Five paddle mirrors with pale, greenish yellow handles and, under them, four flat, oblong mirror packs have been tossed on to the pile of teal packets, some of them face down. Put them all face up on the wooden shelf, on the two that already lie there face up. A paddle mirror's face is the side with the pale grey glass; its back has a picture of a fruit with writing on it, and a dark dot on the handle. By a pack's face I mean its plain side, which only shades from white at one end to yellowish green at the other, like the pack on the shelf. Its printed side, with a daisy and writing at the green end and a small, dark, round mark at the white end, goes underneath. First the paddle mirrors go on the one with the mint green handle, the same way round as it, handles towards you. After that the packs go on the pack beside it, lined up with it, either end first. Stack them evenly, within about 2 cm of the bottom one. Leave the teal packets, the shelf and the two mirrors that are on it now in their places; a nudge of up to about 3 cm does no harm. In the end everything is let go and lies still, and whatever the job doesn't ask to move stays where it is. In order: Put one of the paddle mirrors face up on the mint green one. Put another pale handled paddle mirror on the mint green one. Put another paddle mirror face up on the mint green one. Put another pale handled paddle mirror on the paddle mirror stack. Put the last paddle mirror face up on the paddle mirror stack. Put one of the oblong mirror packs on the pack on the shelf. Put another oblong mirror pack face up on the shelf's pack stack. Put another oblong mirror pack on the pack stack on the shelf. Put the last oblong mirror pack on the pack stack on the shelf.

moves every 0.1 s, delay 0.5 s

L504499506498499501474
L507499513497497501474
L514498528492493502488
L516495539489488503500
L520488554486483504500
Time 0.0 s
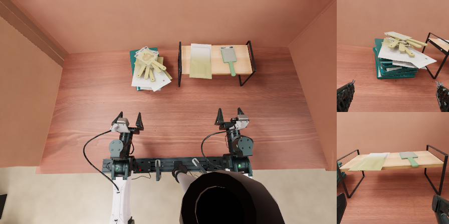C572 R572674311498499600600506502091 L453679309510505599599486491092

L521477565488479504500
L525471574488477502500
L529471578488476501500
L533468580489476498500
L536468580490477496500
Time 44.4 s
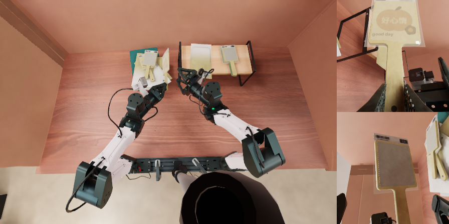C572 R511658349428501569501600499091 L497662336561513578533406491022

L498487499502499495490
L498487499503499496490
L498489498502499497490
L498492498
L499495499
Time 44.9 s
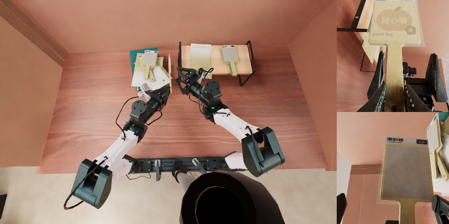C572 R511658349427502568501600499091 L501662333563506577505400504022

hold
hold
hold
R496501509
R492502517499500500500
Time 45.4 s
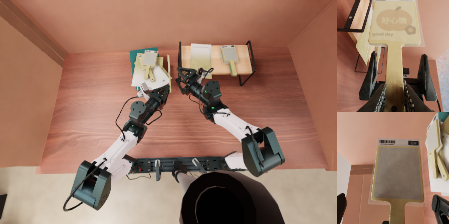C572 R511658349427502568501600498091 L500659333562502578501400503022

R484504525498501500500
R480505527497501500500
R480503519
R486502510
R493500504
R497499503
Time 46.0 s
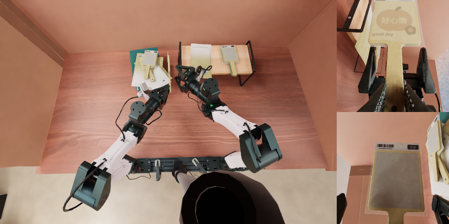C572 R509658353427502568501600498091 L500658333562502578500400503022

R500500503
R500501502
R501502502
R501502502
R501502502
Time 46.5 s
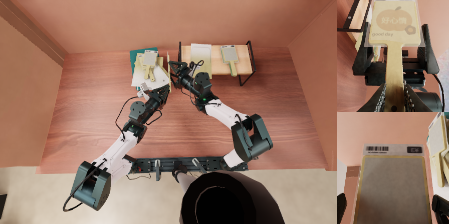C572 R502659358426504567502600496091 L500658333562502578500400503022

R501501502
hold
hold
R500500500500500501460
R500500500500500500460
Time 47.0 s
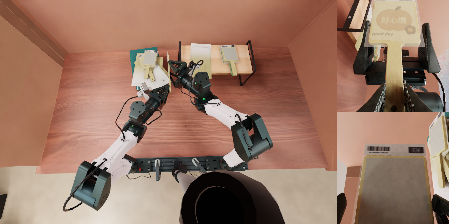C572 R502659359426504568501600496091 L500658333562502578500400503022

R500499500500500501460
R500498500501500500460
R500498499501500500460
hold
hold
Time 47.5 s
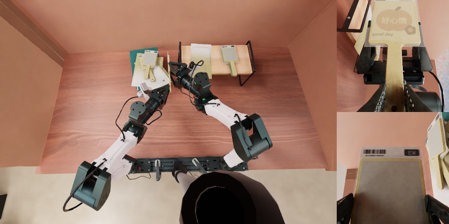C572 R502660359427504569501600495074 L500658333562502578500400502022

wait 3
L492500496500500501519
L484500493500500501519
R507499502502501497490 L472499487501500502515
R514502505502503493490 L462495482504500502500
R531503512505506482490 L459497484507498510500
R547501518509509474490 L461501488510497519500
R566490526516511465490 L457504493513495532500
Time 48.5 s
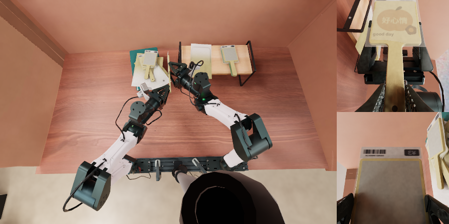C572 R502660359427504569501600495074 L500659333562504578501400504032

R574480529520510459490 L451505496516493541500
R582480531519507451490 L443500498520493551500
R587484533517504446490 L438492501522495558500
R591486534513500444490 L435486502521499563500
R591489535510497443490 L435484503518502566500
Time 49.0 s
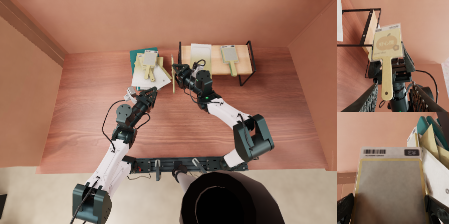C572 R510668362433520572520598491074 L484660329556510582514401503040

R588498536504493445490 L439485503514505564500
R585509535497491446490 L443487504510507561500
R578511531494489453490 L452490504506508552500
R571507528493488458490 L459490504504508545500
R557503521494489468490 L472488503504507532500
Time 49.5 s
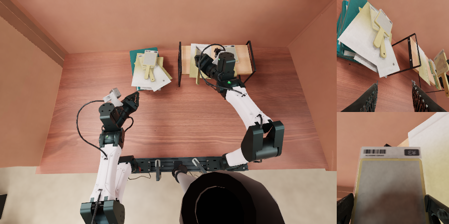C572 R543665375461545580572569496074 L458668328533533589570429501040

R546503517495490475490 L481487502505505522500
R530503509497492484490 L489487502505503513500
R518504505498495490490 L493487501504501507500
R510505500498497495490 L494487501504500504500
R508505500498498497490 L494487501504499502500
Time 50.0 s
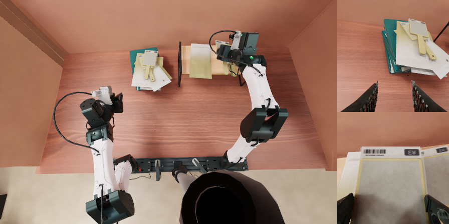C572 R574667388487567573598518501074 L438669329513546588599484493040

R507506499 L494487501503499501500
R507506499 L496488501503499501500
R506506499 L498492501
R505504500 L500497500
R502501500 L500498500
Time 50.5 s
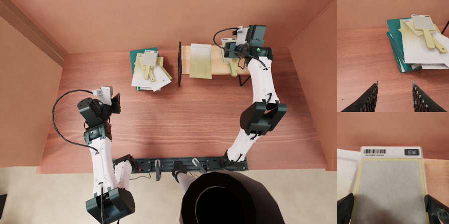C572 R581666392493570571600501508074 L435669329511547588599498488040

L500498500
L501498500
L501498500
L501498500
L501498500
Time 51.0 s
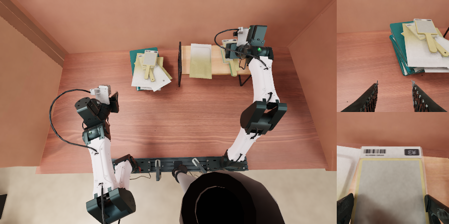C572 R583668392494572570600499509074 L434667330510545589599500489040

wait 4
R501502501
R502504503
R504509505
R506514508
R508517509
R507518509
R504522506
R502525504
R499528500497499501490
R498532496496499502490
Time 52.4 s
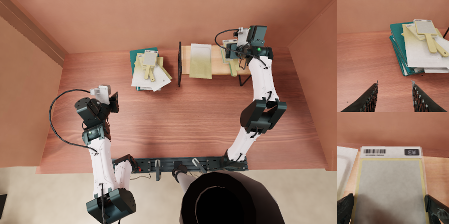C572 R585670393495572570600499508074 L434667330510544589599500489040

R499527496496499501490
R498522496496499501490
R498516496497499501490
R498514496497499501490
R498514496497499501490
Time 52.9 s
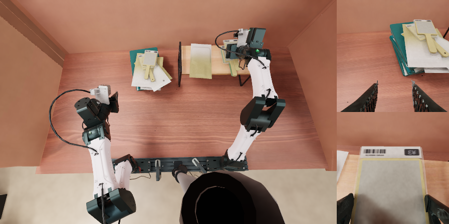C572 R587674396496570571600498508074 L434666330510544589599500489040

R499514497
R499512497
R499508498
R500504499500500501518
R500501500500500500518
R500492497500500500516
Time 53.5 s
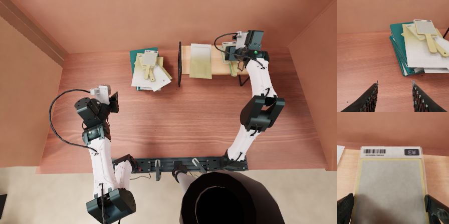C572 R587678396495571570600499508074 L434666330510544589599500489040

R501484494
R498471489
R495455487503500500500
R483446488508501499500
R471440489512501499500
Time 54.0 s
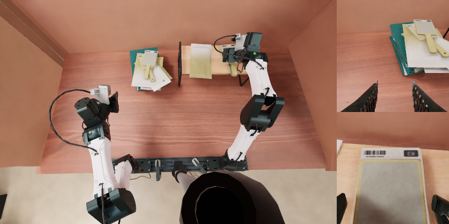C572 R586680395494572569600500508091 L434666330510544589599500489040

R454448487512503499500
R440465485510504500500
R429480483508506500500
R427486481507508501500
R424483479509510500500
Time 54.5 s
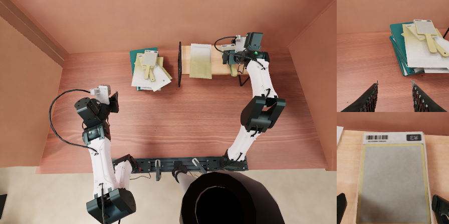C572 R585679391494576565600501508091 L434666330510544589599500489040

R422478478511512501500
R420476477512513501460
R420476478513514501460
R421478479513515501479
R422481482513515501500
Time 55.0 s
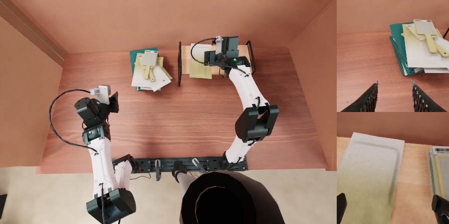C572 R552674385492569572599499511091 L434666330510544589599500489040

R423484487513515501500
R426486487512515501500
R432488488512514502500
R436489489513514503500
R446497490512513503500
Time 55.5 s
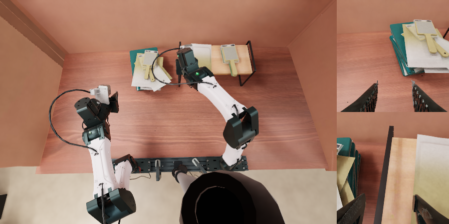C572 R516671375495561579600498508050 L434666330510544589599500489040

R452505491512512503500
R465508492510510502500
R474508494509509502500
R487498496507507502500
R495490497506506502500
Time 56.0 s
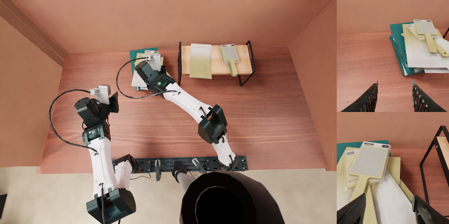C572 R482673369502554584600496500050 L434666330510544589599500489040

R499484498506505502500
R499483498506504503500
R499487497505504502500
R499488497504503502500
R499488497504503502500
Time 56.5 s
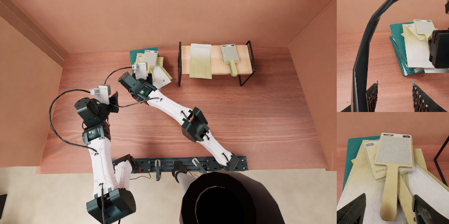C572 R469682367507549587600496494050 L434666330510544589599500489040

R498489497503502502500
R498490497503502501500
R499494498
hold
R501503501
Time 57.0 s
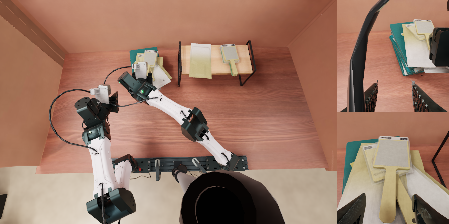C572 R469681367509547588600497492050 L434666330510544589599500489040

R501503501
R500503501
R500503501
R500502501
hold
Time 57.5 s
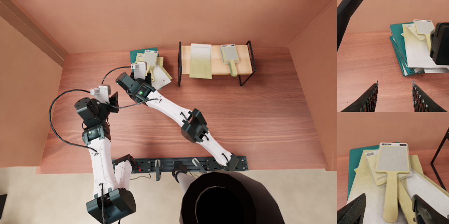C572 R468677366510544589599499489050 L434666330510544589599500489040

hold
hold
hold
hold
R500505504499500501500
R499510508
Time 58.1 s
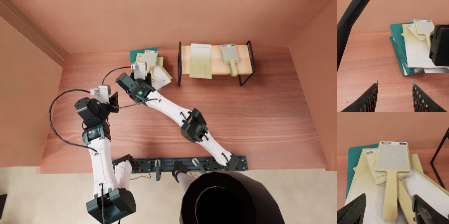C572 R468678366510544589599498489050 L434666330510544589599500489040

R497521511499501501500
R498530515498502501500
R500530513
R503525510
R503514506
R503511503
R504511501
R504507501
